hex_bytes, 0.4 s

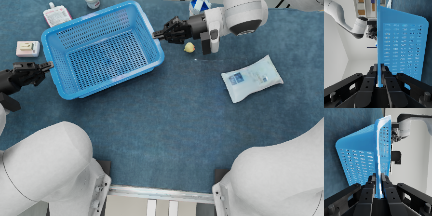R -8 697 464, -97 22 -11, -22 -98 -3, 9. L -355 699 352, 91 1 42, -1 100 0, 6. Camera 804, 0 95 30, 100 0 0

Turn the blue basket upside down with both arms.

89CA1173D7F19267DDFF683E5D181C7F484D7F0FF5
